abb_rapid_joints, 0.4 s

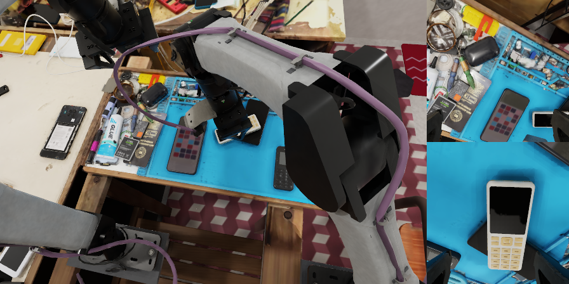R joints 46 136 117 -82 8 -70, 303 33 71, -3 -24 -97, 88 44 -14, 68. L joints -1 95 89 -69 -1 -28, 357 246 216, 28 1 -96, 43 -89 12, 89. Camera 51 -2 560, 37 14 -92, 17 -98 -8
T_ROB_R: MoveAbsJ [46.3,136.1,117.2,-82.4,8.1,-70.4], vmax, fine, tool0;
T_ROB_R: g_MoveTo 68.0;
T_ROB_L: MoveAbsJ [-0.7,94.8,89.5,-68.9,-0.5,-27.6], vmax, fine, tool0;
T_ROB_L: g_MoveTo 88.7;

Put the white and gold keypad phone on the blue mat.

T_ROB_R: MoveAbsJ [45.3,135.5,111.0,-73.7,8.4,-71.1], vmax, fine, tool0;
T_ROB_R: g_MoveTo 68.8;
T_ROB_L: g_MoveTo 89.6;
